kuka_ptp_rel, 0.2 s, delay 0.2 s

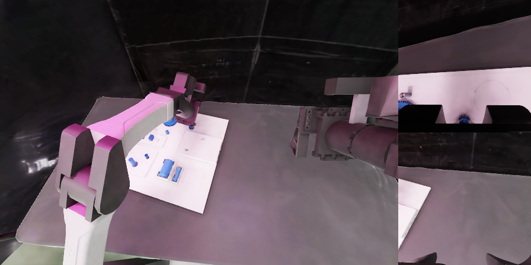R joints 0 72 70 -42 0 0, 330 -247 215, 73 1 -69, 1 -100 0, 74. L joints -20 136 114 -34 0 0, 529 63 32, 53 -19 -82, -33 -94 0, 12. Camera 117 -6 566, 57 5 -82, 4 -100 -3

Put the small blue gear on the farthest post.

L: PTP_REL {A1 0.87, A2 -1.21, A3 0.33, A4 0.39, A5 -1.14, A6 -0.97}
L: GRIP(0.0)
